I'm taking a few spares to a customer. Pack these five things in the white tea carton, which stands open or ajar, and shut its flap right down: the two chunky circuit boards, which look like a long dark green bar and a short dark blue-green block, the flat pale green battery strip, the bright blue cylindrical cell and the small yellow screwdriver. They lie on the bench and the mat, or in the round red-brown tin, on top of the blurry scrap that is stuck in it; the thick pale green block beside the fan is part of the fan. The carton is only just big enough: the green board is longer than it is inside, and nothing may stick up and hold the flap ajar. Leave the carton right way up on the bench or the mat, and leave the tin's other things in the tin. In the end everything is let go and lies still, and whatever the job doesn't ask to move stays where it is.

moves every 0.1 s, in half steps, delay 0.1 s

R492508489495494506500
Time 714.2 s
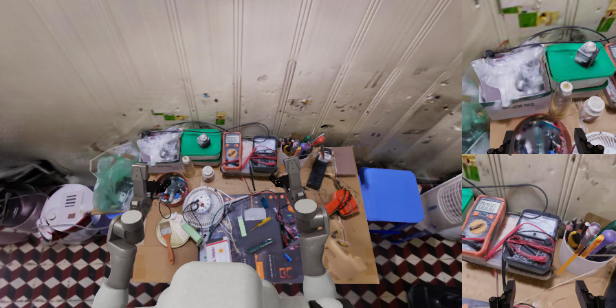C564 R545759359485560579598498521070e568750234 L431755353510556582599498489071e406747226

R485516477488490510500
R475532453475480518460
R458544433465470529460
R466548431462468530460
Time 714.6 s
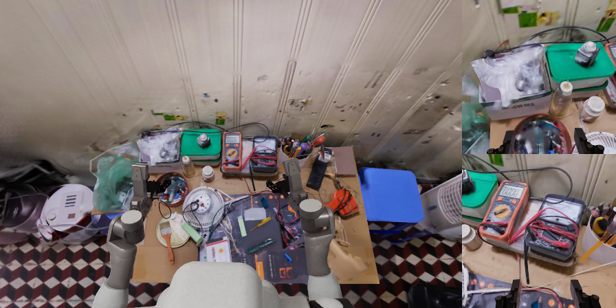C564 R539763351467566567594513532049e573749234 L431755353510556582599498489071e406747226

R468550432459466531467
R478550439465474520479
R479544449475486514493
R461548432470488518500
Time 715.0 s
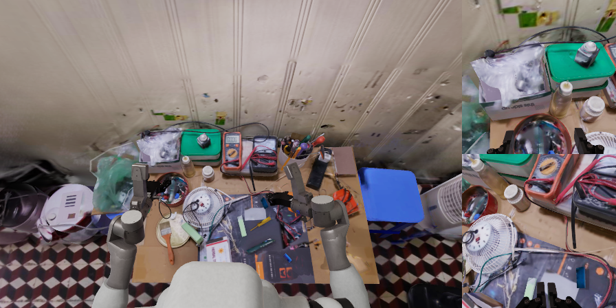C564 R531772338442571540580541543003e589742236 L431755353510556582599498489071e406747226

R448558413463488524500e524484488
R448566408461490523500
R447568407461490523500
R441566404457496518500e505496491
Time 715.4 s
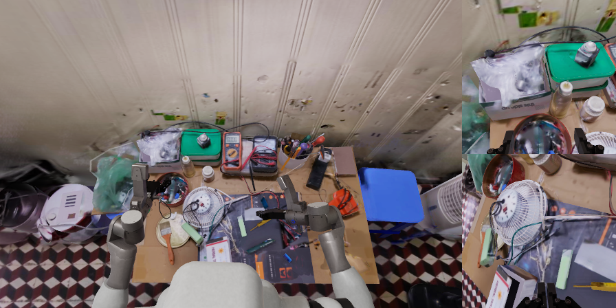C564 R522781324430568521570561538002e591740234 L431755353510556582599498489071e406747226

R441566404453502512500e507494495
R448564408458502508500
R450560414462502508500
R461540437472502506500e495504493
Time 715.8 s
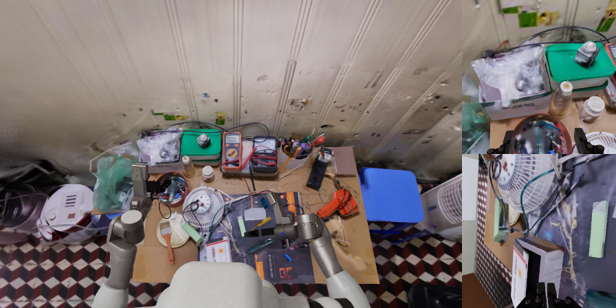C564 R511794306422563501562576517002e591740232 L431755353510556582599498489071e406747226

R475526458483500502500e506496501
R491514482493500501500
R498506495
hold
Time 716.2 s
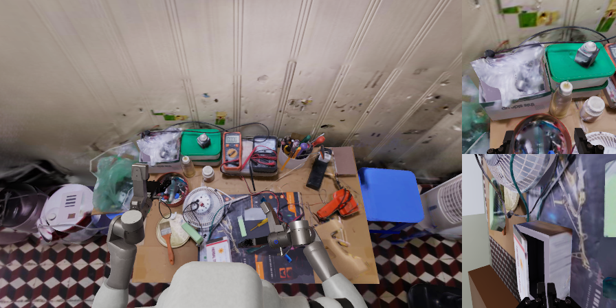C564 R505800296420560493560580505002e590740231 L431755353510556582599498489071e406747226

hold
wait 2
R485506499
R471514499
R457522496e496504521
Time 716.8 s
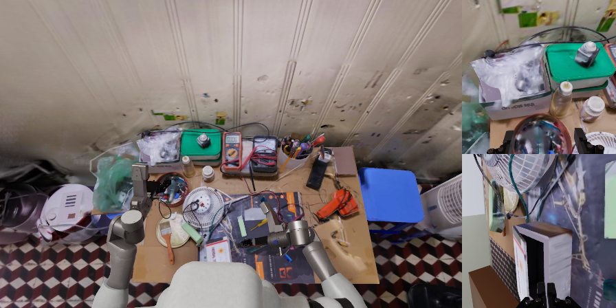C564 R504800296420560493560580505002e590740231 L431755353510556582599498489071e406747226

R453526496e500504527
R457526491
R461520493
R471494496502498496500e501500516
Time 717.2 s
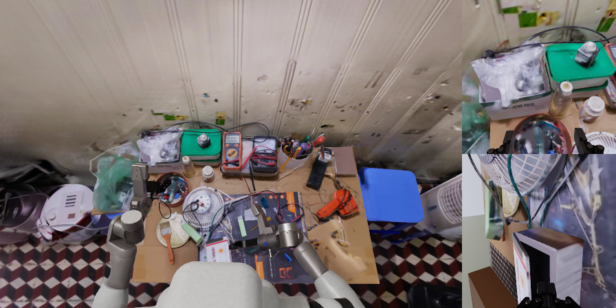C564 R495806295420560493560580505002e588742235 L431755353510556582599498489071e406747226

R479474496501498494500e513494518
R479456498503496490500
R472450497504496488500
R459442497503496490500e493504526
